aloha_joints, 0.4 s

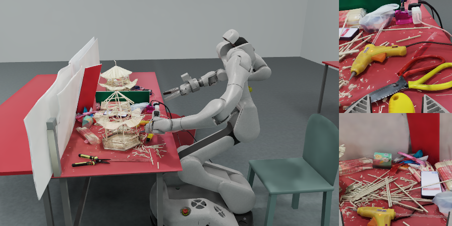R joints -143 5 10 -165 5 -23 6, 356 -274 185, 93 -3 -36, -3 -100 2, 119. L joints 36 51 64 -90 -31 -8 -44, 463 -52 45, 9 -90 -43, -99 -3 -15, 59. Camera 539 1788 822, -10 -93 -34, -99 10 0
[0.620, 0.886, 1.120, -1.567, -0.543, -0.138, -0.763, 0.49, -2.500, 0.084, 0.167, -2.886, 0.079, -0.407, 0.102, 0.99]

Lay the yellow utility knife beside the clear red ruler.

[0.636, 0.825, 1.137, -1.494, -0.516, -0.167, -0.743, 0.50, -2.500, 0.084, 0.167, -2.886, 0.079, -0.407, 0.102, 0.99]
